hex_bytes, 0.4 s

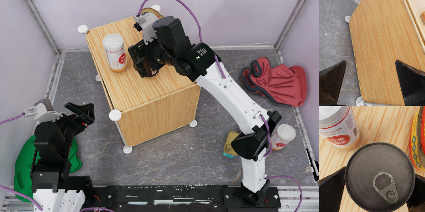R -64 603 530, -61 48 62, 71 0 70, 84. L -290 707 395, -4 20 98, 82 -56 14, 84. Camera 961, -3 86 50, 100 3 0

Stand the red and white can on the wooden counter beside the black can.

6E27F25876AB7AD8E9002800800800800800800000
